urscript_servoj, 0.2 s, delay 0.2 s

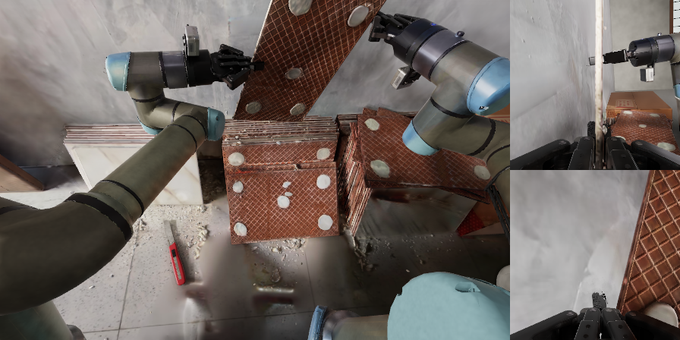R joints 65 -87 100 -186 -50 -4, 689 -292 590, 96 28 -10, -28 96 0, 0. L joints 70 -63 83 -191 -149 -167, 638 -24 507, 19 -98 -8, -98 -18 -8, 9. Camera 126 26 858, 52 -6 -85, -6 -100 3
servoj([1.1348, -1.5231, 1.7482, -3.2466, -0.8673, -0.0718]) # right
rq_move(255) # right
servoj([1.2217, -1.1064, 1.4413, -3.3364, -2.5932, -2.9196]) # left
rq_move(230) # left

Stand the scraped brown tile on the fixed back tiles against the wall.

servoj([1.1447, -1.5177, 1.7346, -3.2420, -0.8684, -0.0708]) # right
servoj([1.2177, -1.0959, 1.4362, -3.3426, -2.5871, -2.9210]) # left
rq_move(254) # left
